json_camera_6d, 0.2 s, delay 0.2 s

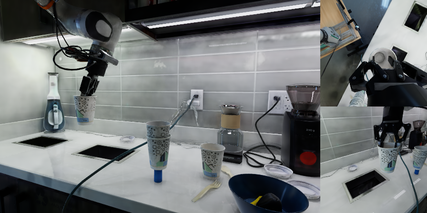R -302 -25 717, -35 93 4, -9 -8 99, 50. Camera 327, 0 -99 -10
{"arm": {"position": [-0.302, -0.025, 0.717], "rotation": [-0.931, -0.349, -0.112, -0.090, -0.077, 0.993], "gripper": 0.050}}

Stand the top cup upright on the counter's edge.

{"arm": {"position": [-0.430, 0.018, 0.753], "rotation": [-0.942, -0.319, -0.104, -0.079, -0.092, 0.993], "gripper": 0.050}}
